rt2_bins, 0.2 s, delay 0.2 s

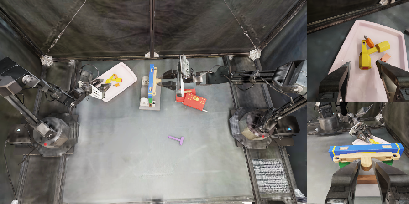R 196 -24 162, 11 96 -27, 99 -12 -2, 19. L 269 253 20, 66 -57 -49, -56 -81 18, 49. Camera -171 24 869, 35 -2 -94, -4 -100 1

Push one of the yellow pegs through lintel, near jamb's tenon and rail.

0 128 128 128 128 128 128 255 128 128 128 128 128 128 49
